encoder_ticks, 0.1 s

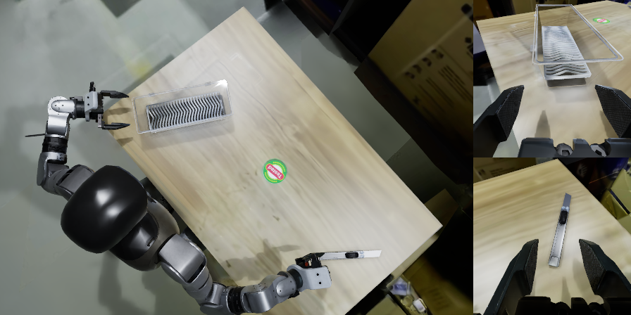R joints 12 -31 -66 -24 51 70 -6, 167 -449 91, 66 -53 -54, -65 -76 -5, 45. L joints 13 41 37 5 -24 3 -83, 204 257 63, 60 -71 -37, -76 -65 2, 82. Camera 148 -177 1027, 13 9 -99, 57 -82 0
2180,1699,1297,1770,2629,2843,1981,45,2194,2516,2464,2105,1776,2077,1102,82

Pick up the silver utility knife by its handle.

2125,1760,1313,1722,2630,2901,1856,45,2173,2564,2402,2176,1742,2014,1104,82
